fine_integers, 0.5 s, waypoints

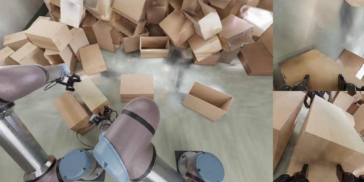R 323 265 137, 75 34 -57, 63 -65 43, 58. L 524 464 138, -2 -76 -65, 54 -56 63, 59. Camera -6 -6 960, 51 4 -86, 2 -100 -4
32349,26523,13658,24155,12879,14260,5836,52397,46362,13820,22147,6359,-3116,5891

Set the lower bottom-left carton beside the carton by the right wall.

32242,27056,12620,24115,12959,14316,5860,52029,46694,12523,22034,6438,-3199,5821
